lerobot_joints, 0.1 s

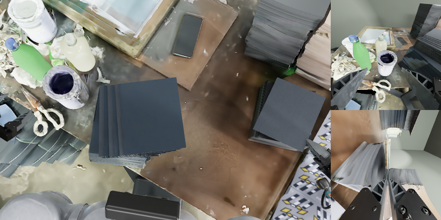R joints 38 18 -76 -68 -75 -47 -75, 295 -433 120, 67 73 -11, 4 11 99, 1. L joints -1 56 6 -128 -63 24 -45, 245 395 242, 74 -33 -59, -38 -92 3, 83. Camera 109 -26 1010, 24 4 -97, 16 -99 0
{"right_j1.pos": 38.1, "right_j2.pos": 18.5, "right_j3.pos": -75.9, "right_j4.pos": -68.0, "right_j5.pos": -74.8, "right_j6.pos": -46.8, "right_j7.pos": -75.2, "right_grip.pos": 2, "left_j1.pos": -0.9, "left_j2.pos": 55.6, "left_j3.pos": 6.1, "left_j4.pos": -128.0, "left_j5.pos": -62.8, "left_j6.pos": 24.5, "left_j7.pos": -45.3, "left_grip.pos": 100}

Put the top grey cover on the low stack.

{"right_j1.pos": 40.2, "right_j2.pos": 18.4, "right_j3.pos": -78.2, "right_j4.pos": -67.2, "right_j5.pos": -75.0, "right_j6.pos": -46.4, "right_j7.pos": -75.6, "right_grip.pos": 0, "left_j1.pos": -0.9, "left_j2.pos": 55.6, "left_j3.pos": 6.1, "left_j4.pos": -128.0, "left_j5.pos": -62.8, "left_j6.pos": 24.5, "left_j7.pos": -45.3, "left_grip.pos": 100}
